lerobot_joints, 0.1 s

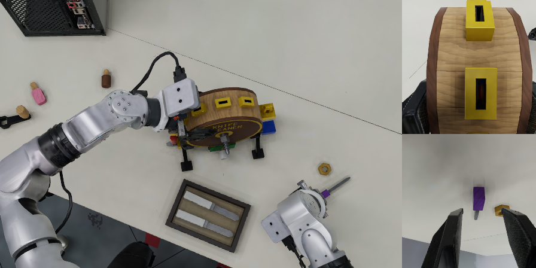R joints -54 -57 50 -8 -48 -7 84, 323 -192 52, 37 -27 -89, 58 81 0, 35. L joints -70 62 -48 3 -65 37 -29, 374 56 165, 45 -74 -51, -85 -52 1, 62. Camera 105 -38 942, 28 11 -95, 37 -93 0
{"right_j1.pos": -53.6, "right_j2.pos": -56.7, "right_j3.pos": 50.4, "right_j4.pos": -7.8, "right_j5.pos": -47.9, "right_j6.pos": -6.5, "right_j7.pos": 83.9, "right_grip.pos": 42, "left_j1.pos": -69.6, "left_j2.pos": 61.7, "left_j3.pos": -47.7, "left_j4.pos": 3.0, "left_j5.pos": -65.3, "left_j6.pos": 37.5, "left_j7.pos": -28.7, "left_grip.pos": 76}

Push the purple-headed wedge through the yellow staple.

{"right_j1.pos": -55.2, "right_j2.pos": -57.5, "right_j3.pos": 52.7, "right_j4.pos": -7.2, "right_j5.pos": -47.9, "right_j6.pos": -4.5, "right_j7.pos": 83.1, "right_grip.pos": 44, "left_j1.pos": -69.6, "left_j2.pos": 61.7, "left_j3.pos": -47.7, "left_j4.pos": 3.0, "left_j5.pos": -65.3, "left_j6.pos": 37.5, "left_j7.pos": -28.7, "left_grip.pos": 27}
